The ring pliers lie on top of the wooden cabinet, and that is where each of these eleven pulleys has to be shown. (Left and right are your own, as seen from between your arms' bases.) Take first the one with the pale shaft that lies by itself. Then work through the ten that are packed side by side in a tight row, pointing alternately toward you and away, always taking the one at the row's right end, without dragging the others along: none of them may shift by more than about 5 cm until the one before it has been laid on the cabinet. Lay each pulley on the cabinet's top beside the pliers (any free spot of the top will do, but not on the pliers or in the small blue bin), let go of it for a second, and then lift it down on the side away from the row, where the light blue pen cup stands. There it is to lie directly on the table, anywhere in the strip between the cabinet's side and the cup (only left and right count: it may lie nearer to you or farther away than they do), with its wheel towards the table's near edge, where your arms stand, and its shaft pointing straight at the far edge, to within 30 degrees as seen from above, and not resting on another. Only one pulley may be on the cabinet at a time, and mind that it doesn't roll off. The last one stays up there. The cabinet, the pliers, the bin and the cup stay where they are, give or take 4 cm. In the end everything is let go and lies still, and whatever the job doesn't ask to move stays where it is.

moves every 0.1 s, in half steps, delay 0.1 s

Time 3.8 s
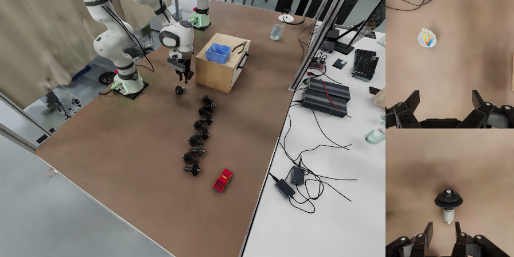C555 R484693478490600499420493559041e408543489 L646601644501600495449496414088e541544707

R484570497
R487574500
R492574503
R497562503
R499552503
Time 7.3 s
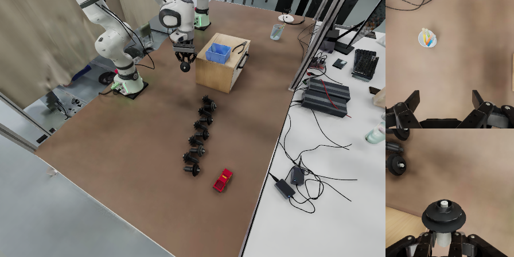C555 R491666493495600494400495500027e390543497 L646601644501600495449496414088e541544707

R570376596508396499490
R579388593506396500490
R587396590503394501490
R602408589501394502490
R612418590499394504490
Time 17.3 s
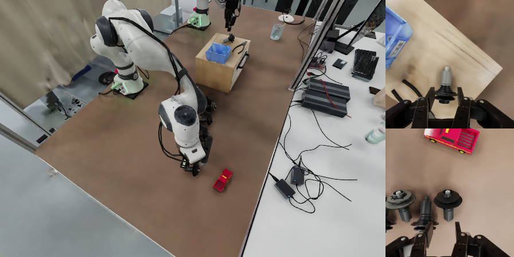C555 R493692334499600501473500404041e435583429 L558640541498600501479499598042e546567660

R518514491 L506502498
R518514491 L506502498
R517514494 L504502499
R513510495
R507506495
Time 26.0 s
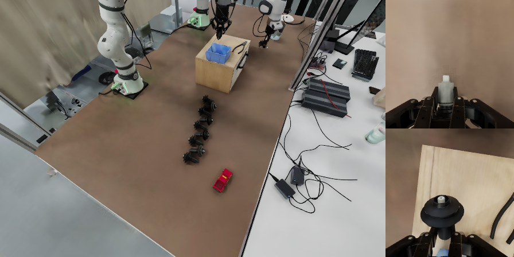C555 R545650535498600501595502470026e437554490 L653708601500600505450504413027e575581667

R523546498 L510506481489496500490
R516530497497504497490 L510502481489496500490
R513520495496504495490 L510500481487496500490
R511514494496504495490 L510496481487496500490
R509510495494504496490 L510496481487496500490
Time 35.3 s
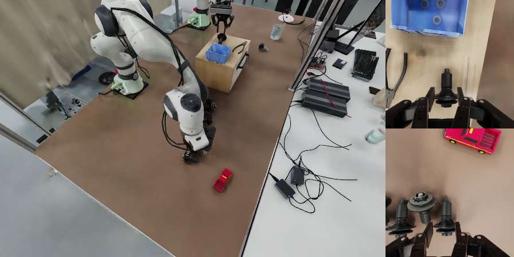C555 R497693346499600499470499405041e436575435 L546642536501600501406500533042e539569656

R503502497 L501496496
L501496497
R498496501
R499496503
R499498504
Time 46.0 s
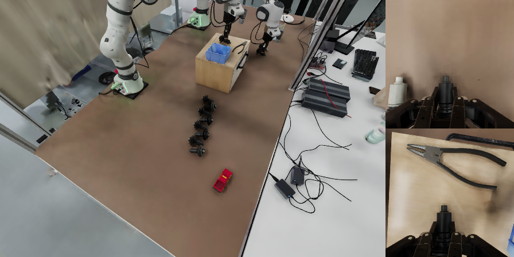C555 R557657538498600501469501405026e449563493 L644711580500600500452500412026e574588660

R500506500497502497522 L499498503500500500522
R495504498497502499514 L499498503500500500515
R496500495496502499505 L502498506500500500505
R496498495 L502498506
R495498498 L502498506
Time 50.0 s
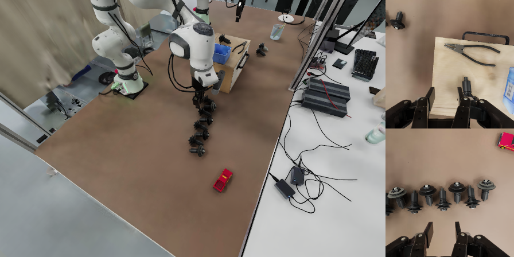C555 R505662389498600498466497406041e423551463 L569629545497600499465498406042e541563663

R500600343505492496500 L437534454504494494500
R500610345507492495500 L448548461504496494500
R506618366507492495500 L468552471502496495500
R513624387504492494500 L482550474502496493500
R524610424504492494500 L497542480500498494500
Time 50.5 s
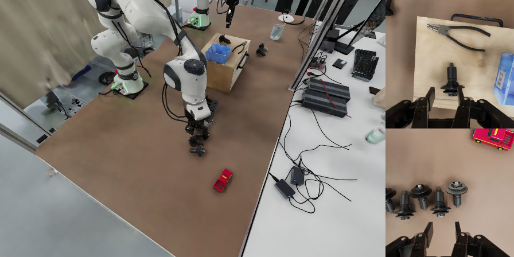C555 R498680364497600498467497406041e430560449 L557636540497600501467500406042e538567658

R532594453504492494500 L505534483500498494500
R538568474504492494500 L507526489498498494500
R538548482504492492500 L507522491497498492500
R536530487504494492500 L508516493497498492500
R533518491504494492500 L507510495500498494500
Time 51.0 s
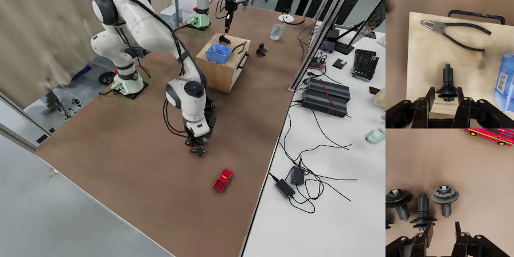C555 R498692359497600498468497405041e435568443 L556641538497600501467500405042e538569656

R531514491504494492500 L508506497500498494500
R531512491504494492500 L508504497500500494500
R529514492504494494500 L508504497500500494500
R530514494506494494500 L508504497500500494500
R525514493504494494500 L505504496
R518512496503496497500 L503504497
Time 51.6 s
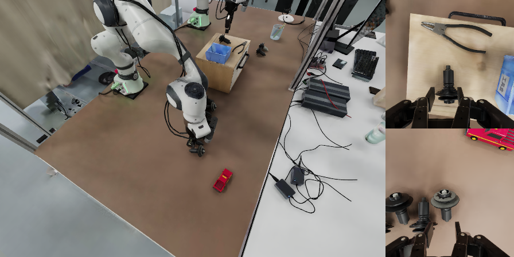C555 R501693359499600499469499405041e436569442 L557642538499600501468501405042e538569656

R508508497 L501504497
hold
hold
R497494503
R497494503
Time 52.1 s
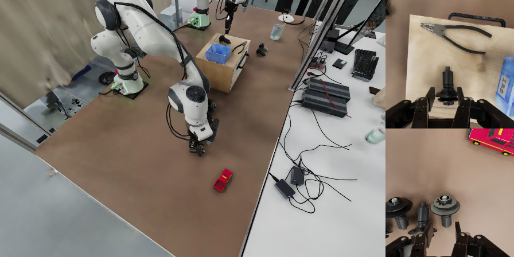C555 R502694358500600499470500405041e436571440 L557642538500600501468501405042e538569656

R496496506
R496496506
R496496506
R498496505
R497496503
R497496503
R497496503
R497496503
R497498503
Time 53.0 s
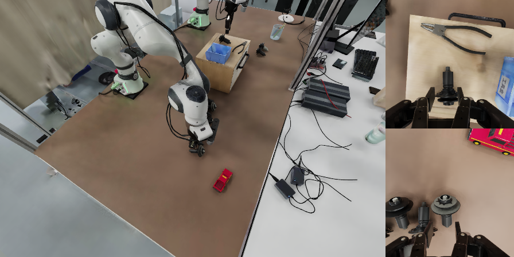C555 R502694358500600500470500405041e436571440 L557642538500600501468501405042e538569656

hold
hold
R497502503
R497502503
hold
hold
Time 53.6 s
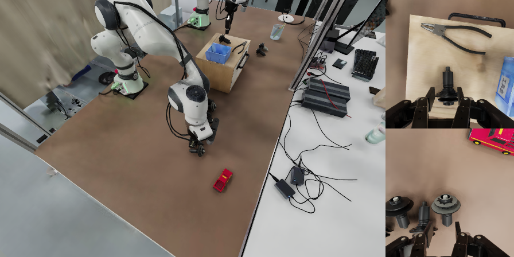C555 R502694358500600500470500405041e436571440 L557642538500600501468501405042e538569656

hold
hold
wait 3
R502522495499498498500 L501520496498496501500
R504542492497496497500 L504540492496494499500
R505564490 L502562493497494499500
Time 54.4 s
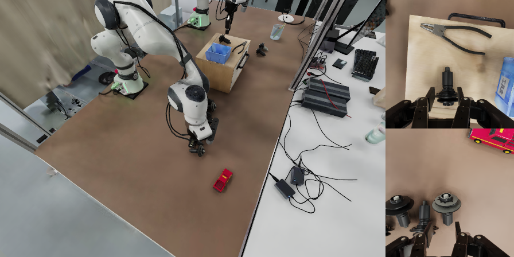C555 R501695359500600500470500405041e436571440 L558644537500600499468499405042e538569656

R505584490 L501576497
R507584489 L500570500
R509576488 L501560502
R511558488 L503544501
R512544487 L504532501
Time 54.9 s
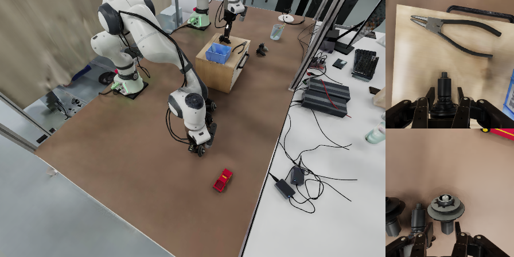C555 R500707359500600499471499404041e438575438 L557656537500600499470499405042e538570655

R512532485 L504522501
R512528485 L506518500
R511524488501498497500 L506514504
R507520491502498499500 L505512507502498499500
R509518490 L505508507
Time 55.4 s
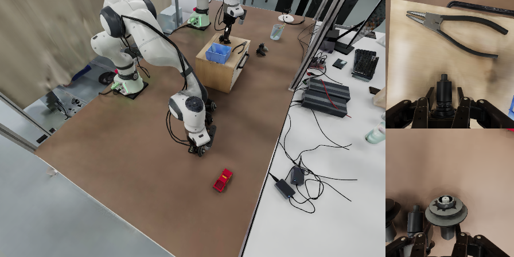C555 R500710360499600499471499404041e439576437 L557659537500600499470499405042e539570655

R509516488 L504504505
R509514488502498499460 L503502503502498499460
R509514488502498499460 L503502503502498499460
R509514488502498499462 L503500503502498499461
R509514488502498499471 L503500503502498499471
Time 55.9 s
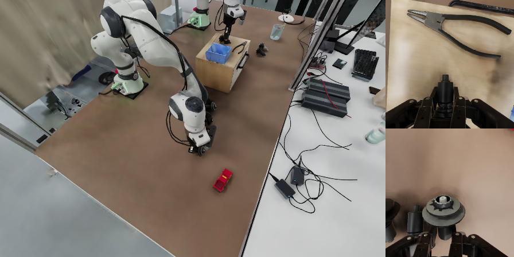C555 R500710360499600499471499404026e439577437 L557659537500600500470500405027e539570655

R509514490502498499474 L503500503502500499474
R507514491502498499474 L503500503502500499474
R506514494502498499474 L503500503502500499474
R505514496 L503500503
R503514497 L503500503
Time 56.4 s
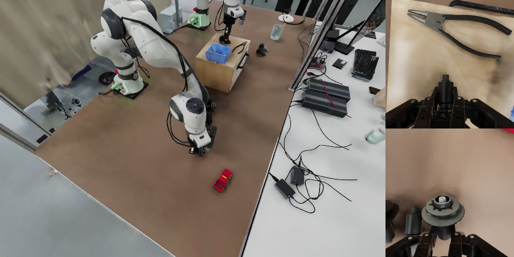C555 R501710358500600500472500404026e439578436 L557659537500600500471500404027e539570655

R502514499 L503500501
R500514500 L503500501
R501492502 L503490501
R501470502 L500478500
R501424504 L504460499
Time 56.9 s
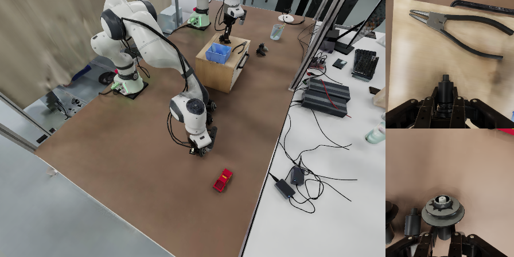C555 R501710358500600500472500404026e439577436 L558659539500600501471501404027e539570655

R500376506 L505440496
R504334530500494500490 L517426500
R505308556500486500490 L529418509496504499490
R510310600498478501490 L550424521496506501490
R509328635496472501490 L566430530496508501490
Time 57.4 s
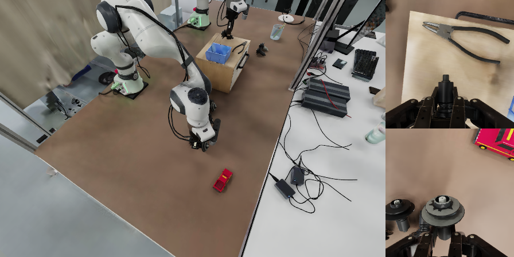C555 R506689360502600502477502403026e436570442 L563650540501600502472502404027e540569657

R506356668497466503490 L582448539496510501490
R501378682496462506490 L589464543497512503490
R496394688496460506490 L591486546497512503490
R494404687494458506490 L589502549497514503490
R491408684493456505490 L587518548497514503490
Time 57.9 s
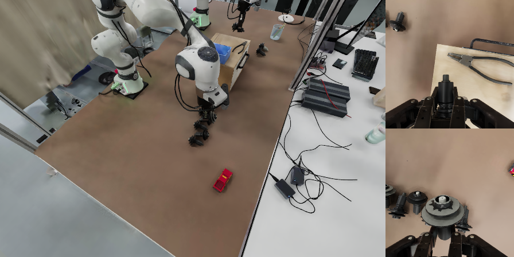C555 R516669390502600503500503400026e429556457 L583645548501600503469503405027e545566661

R489412680493454505490 L585526542495514504490
R490412677492452503490 L582536535492514503490
R491414673492452503490 L582544528492514503490
R492416670491450503490 L579552521491514503490
R493418668490450501490 L577558515491514503490
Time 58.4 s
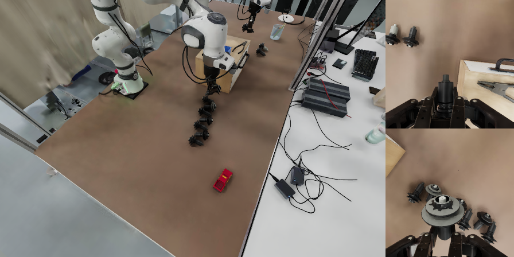C555 R524657424501600504530504405026e422549470 L602653558501600504464504407027e551566663

R495420665490450501490 L577566509491514503490
R496422663492450501490 L577572502491514503490
R497424660492450501490 L576576499491514503490
R501426659492450501490 L575580495491514503490
R505428657494450500490 L571582490491512503490
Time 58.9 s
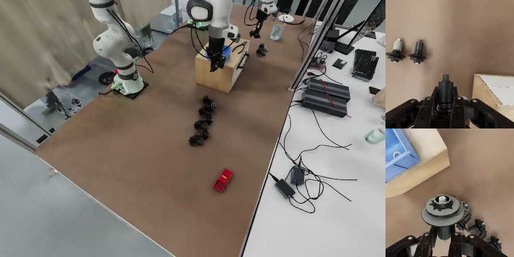C555 R530645457500600503560502420026e418546480 L618668564501600504459504409027e558571662

R513430657494452500490 L571584484491512503490
R517434657494454500490 L566588477490512501490
R522440658494456500490 L565592473490510501490
R528450658494458500490 L553594471490510501490
R534462656494460500490 L546594469490508501490
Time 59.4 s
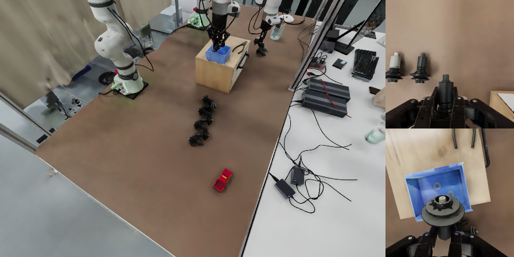C555 R536636491500600503582502442026e419546486 L630686567500600505455504411027e565581659

R539484652492462501490 L533586467490508501490
R542500650492464501490 L522576467490506501490
R545526645492468501490 L513560466490506501490
R546544643492474501490 L510548467489504500490
R541562615491484499490 L508536468489504500490
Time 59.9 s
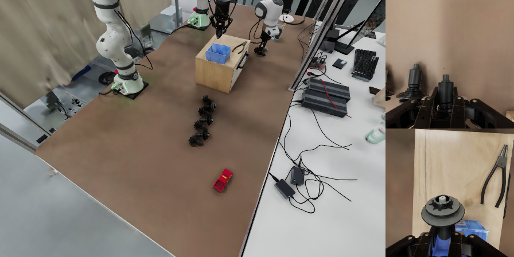C555 R543638523499600503594502465026e429550488 L634702566500600505453504412027e569590655

R537572593493492498490 L506530470489504500490
R529570553492500496490 L505522473492504501490
R521562524492504494490 L505520473492504501490
R514544504492506494490 L505514473492504501490
R509530495491506493490 L505512473491504499490
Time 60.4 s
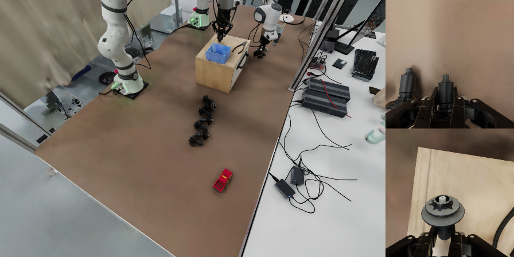C555 R547654536496600504595505471026e441557490 L634708566500600505453504412027e570594654

R504516492491506493490 L505510473489504500490
R501510491490506491490 L504508475489504500490
R497504492490506491490 L504506475492504501490
R497504491488504491490 L503504478492504501490
R494504489489504493490 L504500475492504501490
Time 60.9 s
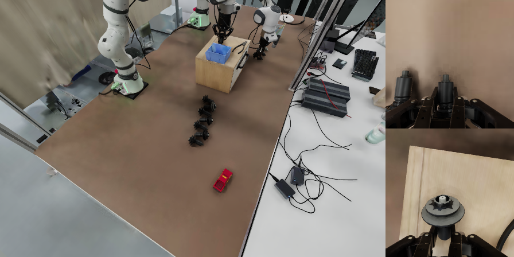C555 R548657536497600505595505470026e443558489 L634710566500600504453504412027e570595653

R494504489489504493490 L504498475492504501490
R492504490489506493490 L504496475492504501490
R492504490489506493490 L503496478492504501490
R492504490489504493490 L503496478492502501490
R492504490489504493490 L501496478492502501490
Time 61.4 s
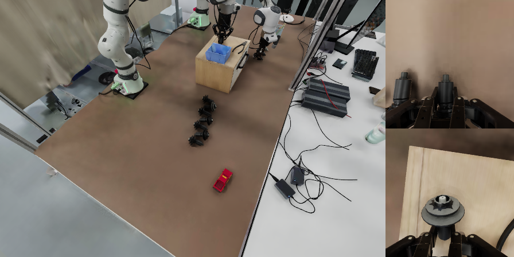C555 R548657536497600504595504470026e443558489 L634710565500600503452503412027e570596653

R492504490492504494490 L498498484494502500490
R492504488494504496490 L499500490
R492502488495502498490 L496500495
R492502488495502498490 L495500498
R492502488495502498490
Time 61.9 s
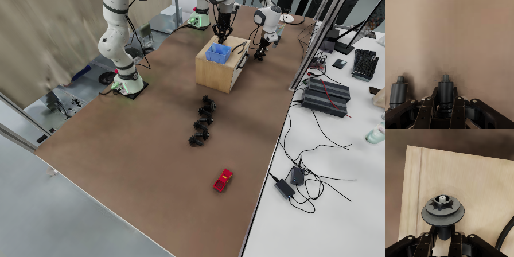C555 R548657536498600502595502469026e443558490 L635710563500600501451501413027e571596653

R492502488495502498490
R492502488
R492502488
R492502488
R492502488
R494502496
R498502501
R498502501496502499522 L501500502501498502522
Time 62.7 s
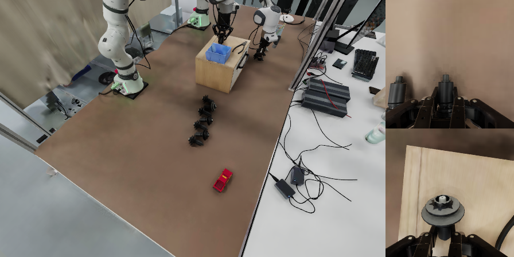C555 R548657536499600502595501469026e443558490 L634710562500600500451500413027e571596653

R498502501497502499522 L501500502501498502522
R498502501497502499522 L499500503501498502522
R498500501497502499514 L499500503500500500514
R500496500497502499506 L498500501500500500505
R500494500
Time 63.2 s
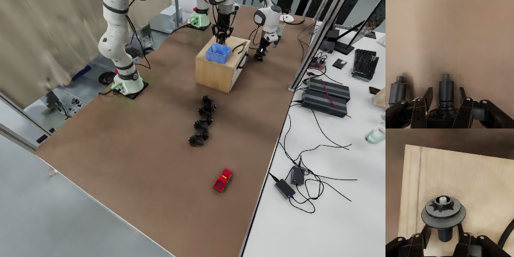C555 R548659537499600501595501468047e443558490 L635710563500600500452500412048e571596653

R500494500
R500494500
R501494497
R501492497
R501492497
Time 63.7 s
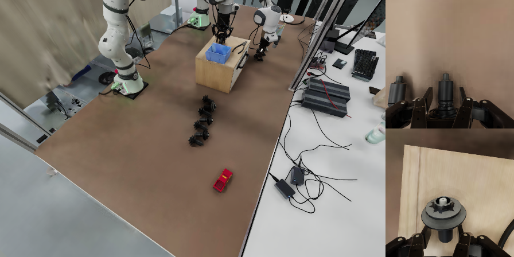C555 R548659537500600500595500468047e443558491 L634710562500600500452500412048e571596653

R499494498
R500472500500498500494 L499486503500500500494
R498452501500498500494 L499472503500500500494
R495424493 L499442503500500500495
R490404489 L497418503
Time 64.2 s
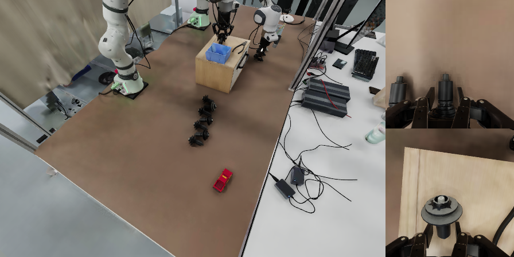C555 R549653536502600499595498467041e440556491 L635708562501600499452500412042e570594654

R477394453501506504500 L486390507503506501500
R468394420504514505500 L475372509503514503500
R454414374505522507500 L456364507505526502500
R444436342506528506500 L443364507505532502500
R434470324506532506500 L430372506504540501500
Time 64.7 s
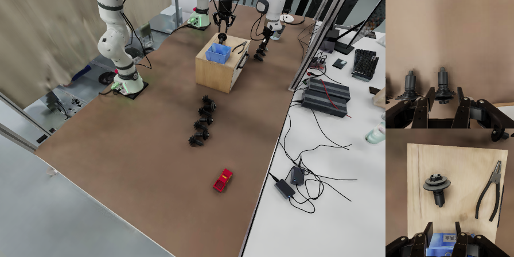C555 R547634520503600497590496456041e431551489 L632686559500600498444498417042e567585657

R426496320506536506500 L421382505506544500500
R421520324506538506500 L415390505508548497500
R423534330506540504500 L412394503508552497500
R427546335507544502500 L410400502507554495500
R431554340506548500500 L410402502507556495500
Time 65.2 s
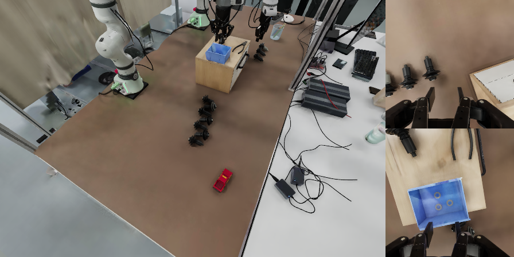C555 R537634483500600497574498433041e420546485 L615664555498600497423497437042e560574661

R434560343506552498500 L407406501507558495500
R437564346506554498500 L406408499507560495500
R440568349506556498500 L406412497507560495500
R445568350506558498500 L404414493506560494500
R447570351506558498500 L405418489506558494500
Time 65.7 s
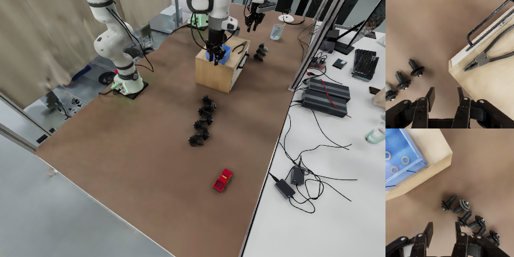C555 R526645449499600497546498411041e416545480 L595646551498600498405497469042e553567664

R451572350506558498500 L404420485506558494500
R458576350506556498500 L403426479506556494500
R461582348506554498500 L402432475504554494500
R464584345506552498500 L400444469504550494500
R466586344506552498500 L397454466504548494500
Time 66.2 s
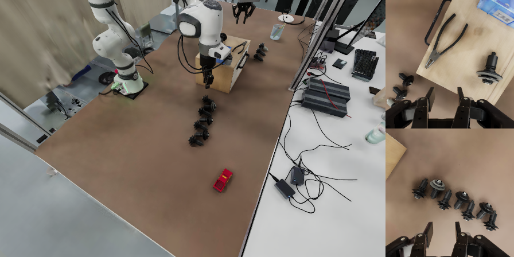C555 R515656417500600497512497401041e418547473 L573632546498600498400498504042e547564664

R470588343506548498500 L400476463504542494500
R476588341506546498500 L405496459505538496500
R481596343506542498500 L420526458505532496500
R483606345508538497500 L434548458505526496500
R492620369508530497500 L458560464505518496500
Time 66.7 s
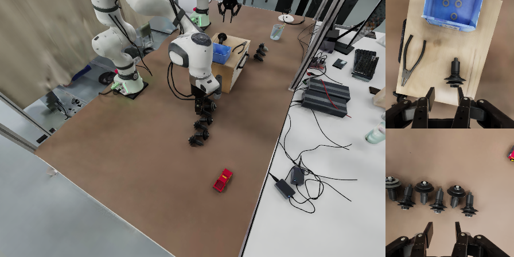C555 R505670386499600497483497402041e425553460 L552630540498600499404499527042e541565660

R500632392508524497500 L474562469503512497500
R512624432506516498500 L495552474501508496500
R519608464506508498500 L505544479499504496500
R523580486506504498500 L512532485
R522558496506502498500 L513526489
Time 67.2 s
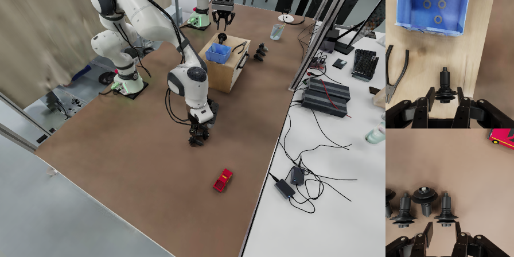C555 R502689372498600498473497404041e432562449 L547640537498600501405497531042e540569656

R519536500505502496500 L513518493
R518522502505502496500 L515514495
R516516503505502496500 L515510495
R517516505507502495500 L515508495
R515516505507502495500 L515508495
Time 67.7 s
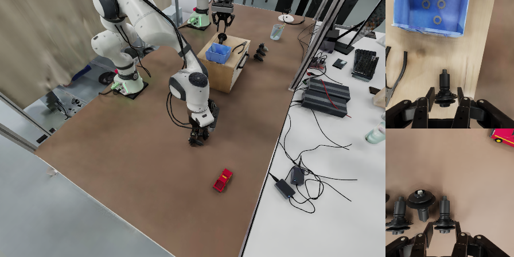C555 R503692371498600497473497404041e434564447 L547641536498600501405498532042e541569656

R513518506508502497500 L513508495
R510516505506502498500 L509506497
R508512504 L506504498
R504506501
hold
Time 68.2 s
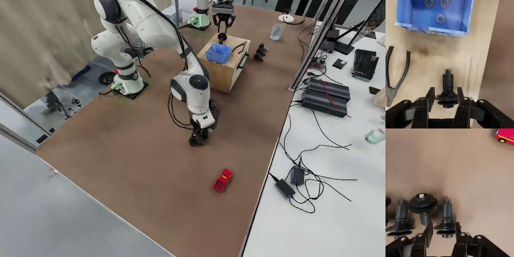C555 R505694372500600500472500404041e435565446 L548642536500600501405500532042e541570656

hold
R496496501
R497498503
R498498505
R498498505
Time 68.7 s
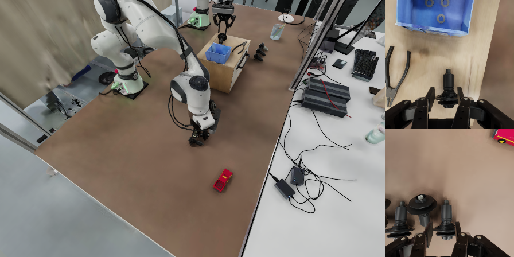C555 R505694371500600500471500404041e435566446 L548642536500600501405500532042e541570656

R497498503
R496498501
hold
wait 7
R501518497 L499520503498498501500
R504538492497500497500 L500540506497496499500
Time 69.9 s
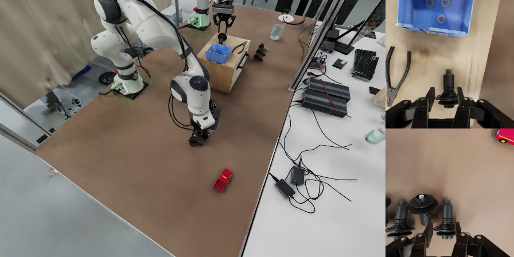C555 R505694372500600500472500404041e436566445 L548642536500600500405500532042e541570656

R504562492 L500562506
R504584492 L500578511
R504586494 L498574513
R506580494 L500566511
R508562493 L499550509
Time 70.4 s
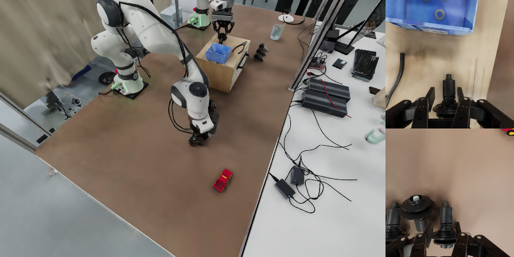C555 R504704372500600500472500404041e438569443 L549653536500600499405501533042e541570656

R510546492 L501540508500494500500
R512534492 L500530506498494501500
R511528490 L500524506
R510524492499500498500 L501518510500494500500
R507522495 L501514515504494501500
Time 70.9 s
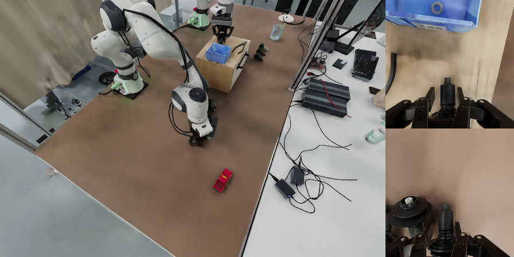C555 R504709372500600500472500404041e439572442 L548658536500600499405500532042e541570655

R507520495 L501510515503494501500
R509518495 L500510513
R509516495499500498460 L500510513503494501460
R511514494499500498460 L500508511503494501460
R511514494499500498461 L500508511503496501461
